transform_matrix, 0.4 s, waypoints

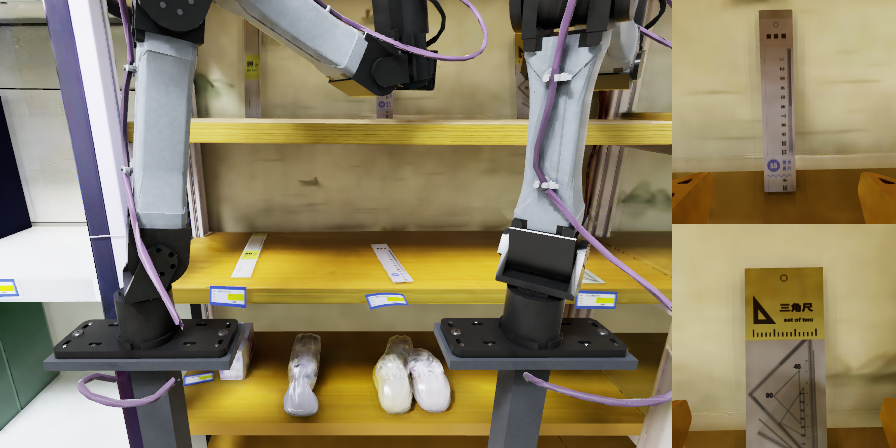R 383 -415 370, 99 -1 12, -1 -100 -1, 92. L 352 -107 357, 100 -2 8, -1 -100 -3, 70. Camera -413 2 293, 96 0 -29, 0 -100 0
right matrix: -0.117 -0.008 0.993 0.383 -0.011 -1.000 -0.009 -0.415 0.993 -0.012 0.117 0.370; gripper: 0.092
left matrix: -0.081 -0.015 0.997 0.352 -0.031 -0.999 -0.017 -0.107 0.996 -0.032 0.080 0.357; gripper: 0.070

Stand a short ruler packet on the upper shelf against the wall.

right matrix: -0.117 -0.008 0.993 0.383 -0.010 -1.000 -0.009 -0.415 0.993 -0.011 0.117 0.370; gripper: 0.093
left matrix: -0.097 -0.006 0.995 0.342 -0.013 -1.000 -0.007 -0.098 0.995 -0.014 0.097 0.369
